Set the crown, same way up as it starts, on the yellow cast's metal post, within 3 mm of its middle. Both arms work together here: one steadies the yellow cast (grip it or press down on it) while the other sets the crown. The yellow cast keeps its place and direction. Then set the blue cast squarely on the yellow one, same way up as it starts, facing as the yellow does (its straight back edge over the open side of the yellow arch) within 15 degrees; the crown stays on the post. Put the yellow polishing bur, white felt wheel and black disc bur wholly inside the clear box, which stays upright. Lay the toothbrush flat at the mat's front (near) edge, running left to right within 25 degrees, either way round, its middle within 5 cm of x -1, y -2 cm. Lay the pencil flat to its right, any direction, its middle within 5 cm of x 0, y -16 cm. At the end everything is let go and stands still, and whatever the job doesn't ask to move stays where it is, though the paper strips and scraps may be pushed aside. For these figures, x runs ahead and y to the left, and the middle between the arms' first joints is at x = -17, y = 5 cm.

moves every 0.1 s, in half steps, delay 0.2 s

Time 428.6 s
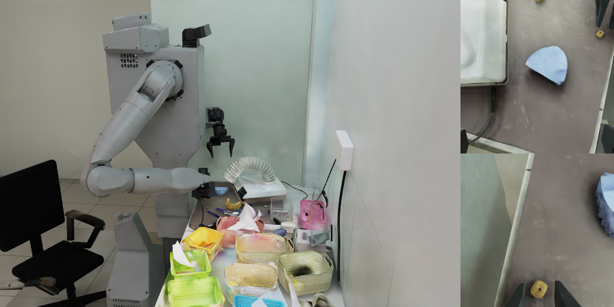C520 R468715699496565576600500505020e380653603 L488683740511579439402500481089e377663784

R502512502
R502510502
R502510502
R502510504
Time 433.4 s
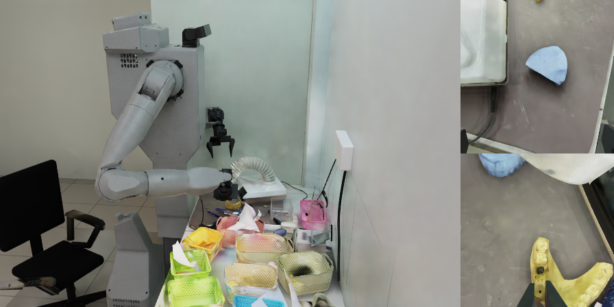C520 R495709679504571570600501494007e394657598 L488683740511579439402500481089e377663784

hold
hold
hold
hold
hold
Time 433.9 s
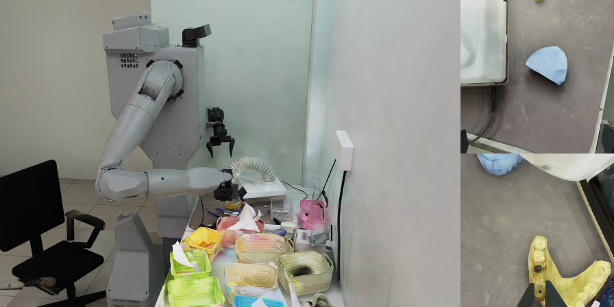C520 R496709678504571570600500494007e394657598 L488683740511579439402500481089e377663784

L500500500500500500489
L500500500500500500489
L500500500500500500495
hold
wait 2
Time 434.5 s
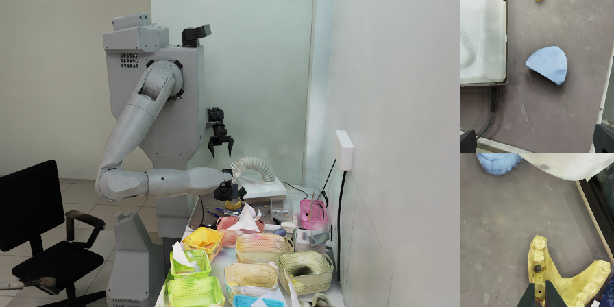C520 R496709678504571570600500494007e394657598 L488683740511579439402500481078e377663784

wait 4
L501514494496502498500e498498498
L504550478488508497500e496498498
L502592458474512497500e496496500
L494620442464510500500e494496501
L486620443462504500500e494494503
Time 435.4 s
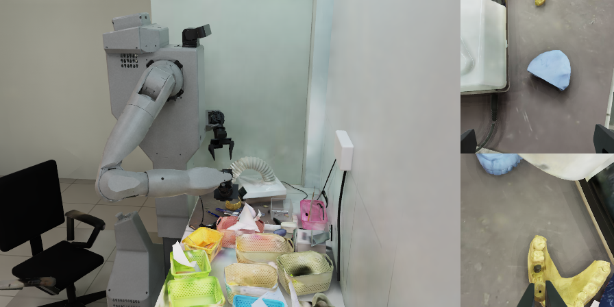C520 R496709678504571570600500494007e394657598 L489688738512574434401502485078e377663784

L485600451466500499500e494496503
L487566469476498500500e496496502
L493528489490498501500e498498502
hold
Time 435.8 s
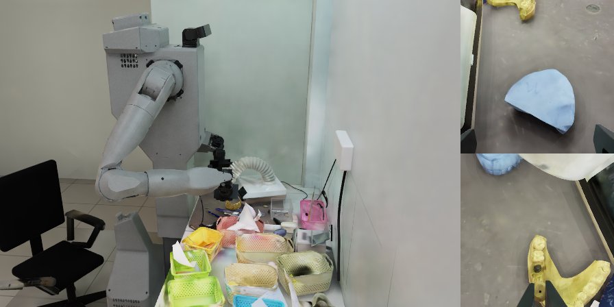C520 R496709678504571570600500494007e394657598 L488709727511556418401500487078e376662784

L502496500
hold
hold
L504510480e506506499
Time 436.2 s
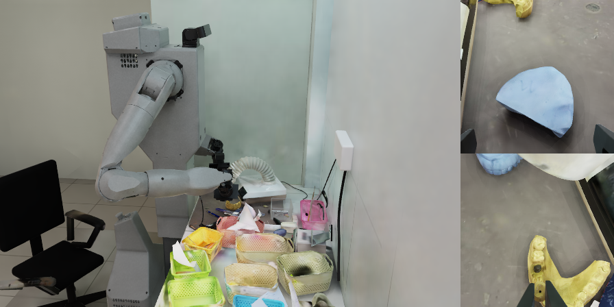C520 R496709678504571570600500494007e394657598 L487711726511554416401499487078e376662785

L509530445e518514496
L506536433e522518496
L507524465e516512496
L508508499
L507502507
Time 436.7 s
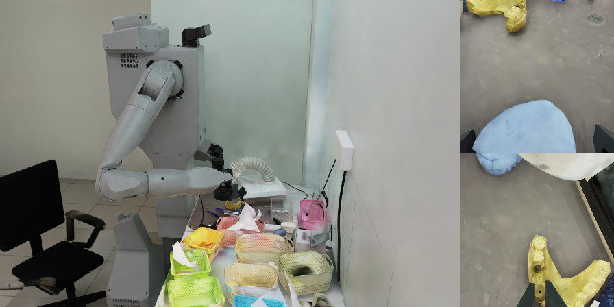C520 R496709678504571570600500494007e394657598 L487716716510552415401499487078e377664784

hold
hold
L502500500500500500474
L502500500500500500474
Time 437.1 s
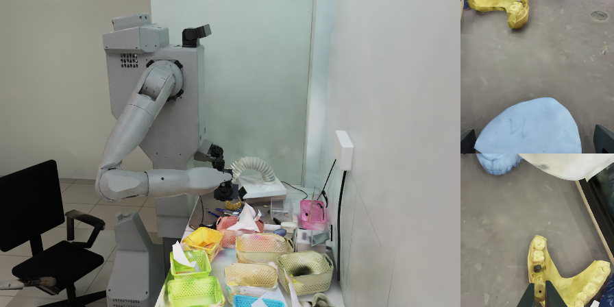C520 R496709678504571570600500494007e394657598 L488716716511552416401499487078e378664784

L500500500500500500485
L500500500500500500490
L500500500500500500490
L500500500500500500490
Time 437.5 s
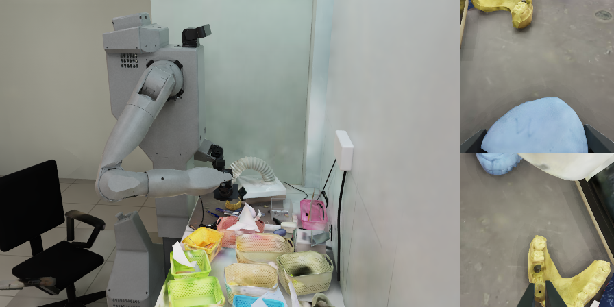C520 R496709678504571570600500494007e394657598 L488716716512553416401500486063e378664784

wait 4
L490490485e496496500
L474470458500506500490e488492501
L469462449500508500490e488490503
L481474470e492494503
L494494497
L501504508
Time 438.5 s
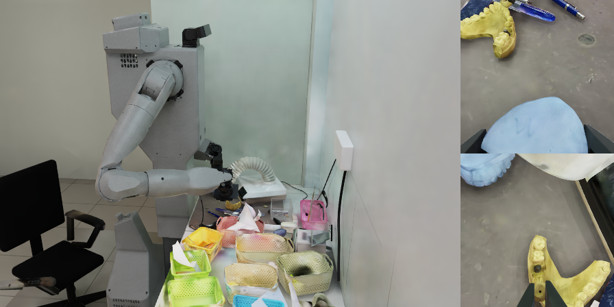C520 R496709678504571570600500494007e394657598 L485711709508552415400500490063e377664784

L498502504
hold
hold
L498508482e506504503
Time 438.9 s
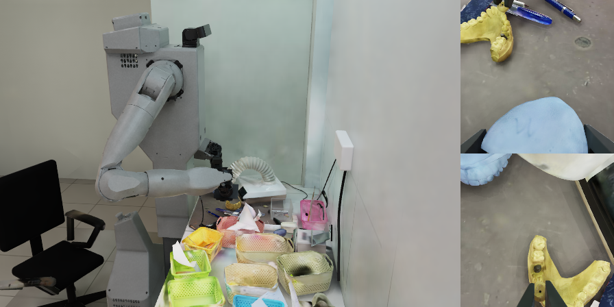C520 R496709678504571570600500494007e394657598 L484711709508553416400500490063e377663784

L495520444498506500490e525516508
L486530415498512500490e541524512
L491524431500510500490e539524512
L505512473e523514508
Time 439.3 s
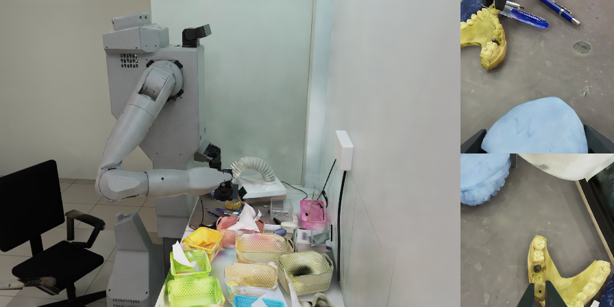C520 R496709678504571570600500494007e394657598 L482714702506552415400499492063e378664785

L510502501
L506500503
hold
hold
